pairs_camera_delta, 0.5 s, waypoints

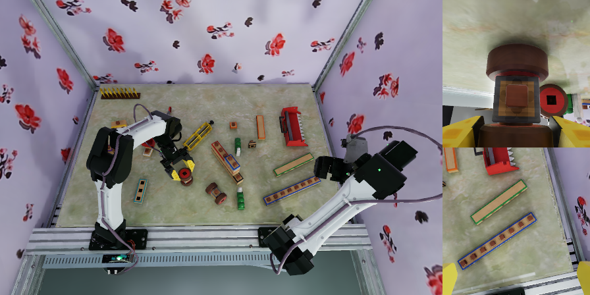R 346 65 695, 7 -4 100, 98 16 -6, 93. L -145 103 910, 44 83 35, 77 -55 34, 51. Camera 912, 2 -48 -88

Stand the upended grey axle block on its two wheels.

R: position x=+0 y=+0 z=+0 | L: position x=+0 y=-2 z=-5 rotation rx=+0.5 ry=+0.4 rz=-0.2 grip=-42
